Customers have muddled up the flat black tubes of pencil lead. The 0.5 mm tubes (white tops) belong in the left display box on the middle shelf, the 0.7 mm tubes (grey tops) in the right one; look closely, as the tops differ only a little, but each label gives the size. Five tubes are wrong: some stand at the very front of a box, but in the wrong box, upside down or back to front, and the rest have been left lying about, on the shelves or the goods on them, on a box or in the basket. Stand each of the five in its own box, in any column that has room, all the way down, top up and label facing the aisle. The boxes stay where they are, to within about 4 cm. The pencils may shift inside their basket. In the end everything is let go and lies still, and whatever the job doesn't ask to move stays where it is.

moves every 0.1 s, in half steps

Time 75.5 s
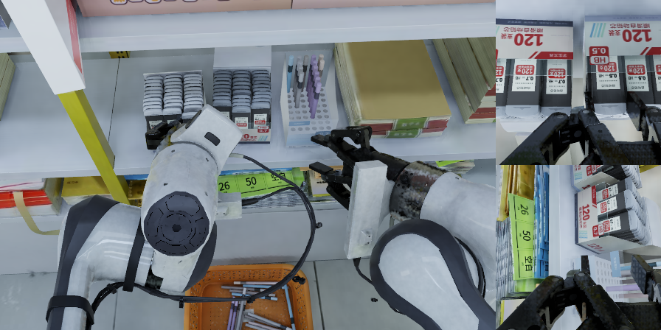C558 R527654352439544567501417556046e599629200 L475655369494556583400500493042e454627203

L500500502500502500507
hold
hold
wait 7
L500496494
L501494490
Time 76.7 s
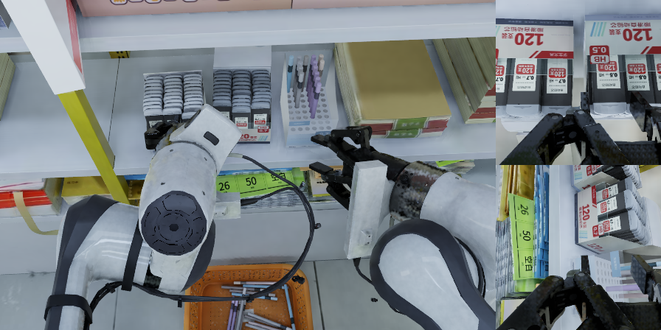C558 R527654352439544567501417556046e599629200 L475655369495556583400500494046e454627203

L501484474
L502476460
L503462452492498500500
L503456452486498499500
L500442466478500499500
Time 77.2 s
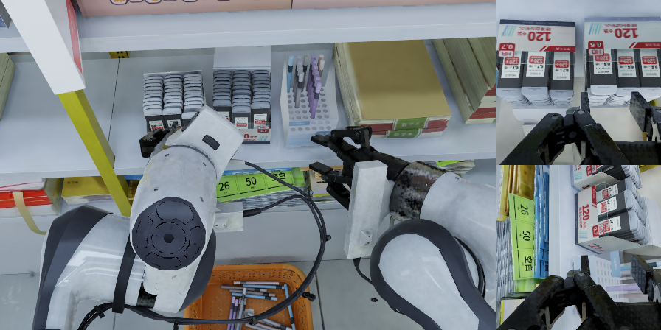C558 R527654352439544567501417556046e599629200 L476646359495561579400501493046e451631196

L500438472472500500500
L499454482474500501500
L502466492482498499500
L500488500494498500500
hold
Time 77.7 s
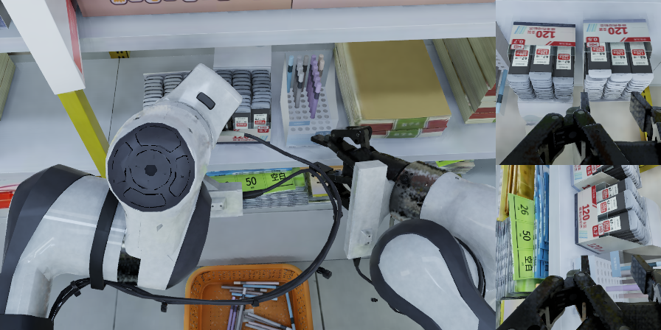C558 R527654352439544567501417556046e599629200 L476637356496572569400501494046e448627200

hold
hold
hold
hold
hold
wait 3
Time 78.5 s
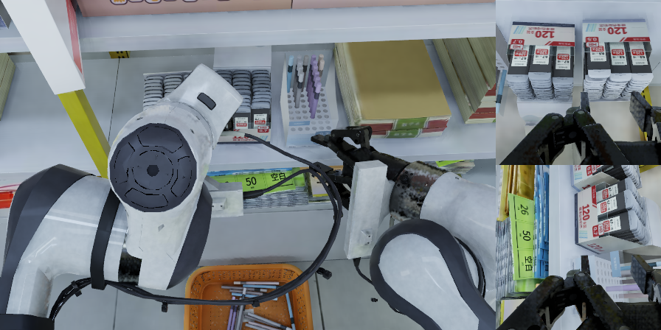C558 R527654352439544567501417556046e599629200 L476637356495572569400500493046e448627200

hold
hold
hold
hold
hold
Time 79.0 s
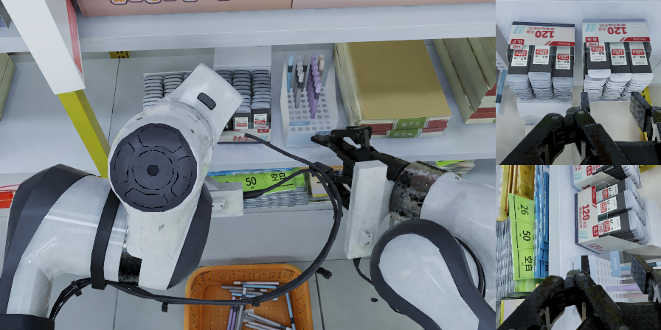C558 R527654352439544567501417556046e599629200 L476637356495572569400500493046e448627200

hold
hold
hold
hold
hold
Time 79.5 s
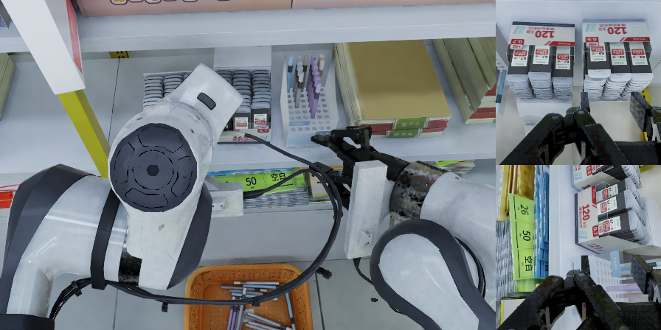C558 R527654352439544567501417556046e599629200 L476637356495572569400500493046e448627200

done
